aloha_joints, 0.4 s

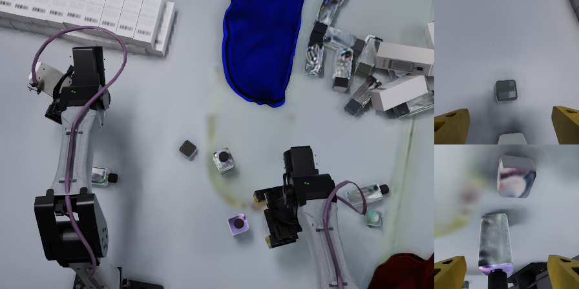R joints 16 92 63 -70 -23 79, 211 -83 91, -25 34 -91, -90 -43 8, 65. L joints 13 111 86 -45 -35 -57, 401 400 113, 14 62 -77, 97 -23 -1, 65. Camera 146 10 1259, 18 3 -98, 17 -98 0
[0.228, 1.945, 1.495, -0.778, -0.606, -0.999, 0.69, 0.272, 1.613, 1.101, -1.218, -0.401, 1.386, 0.69]

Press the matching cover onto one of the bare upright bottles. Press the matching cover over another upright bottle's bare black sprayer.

[0.381, 2.155, 1.828, -1.105, -0.260, -0.927, 0.70, 0.351, 1.522, 1.007, -1.117, -0.185, 1.596, 0.70]
